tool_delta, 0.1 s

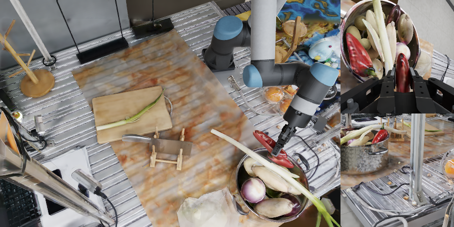R 394 790 282, -29 76 -58, -59 -62 -52, 22. Camera 1036, 3 89 46, 100 -4 0

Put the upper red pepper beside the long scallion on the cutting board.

R395541503498478532479
